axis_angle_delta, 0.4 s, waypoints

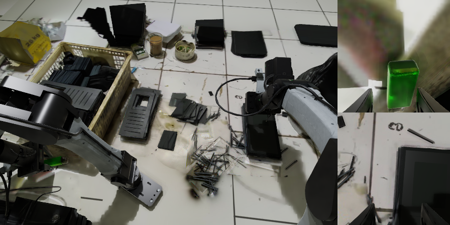R 409 7 120, 41 24 -88, 51 -86 0, 46. L -110 497 28, 29 -8 -95, 65 75 13, 43. Camera -122 6 717, 48 32 -82, 55 -84 0

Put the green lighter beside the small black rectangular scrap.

right position: 0.0 0.0 0.0; rotation: 0.67 -0.72 0.18 0.7; gripper: 4.6
left position: 0.5 0.4 -1.1; rotation: -0.94 0.27 0.21 0.7; gripper: 4.2
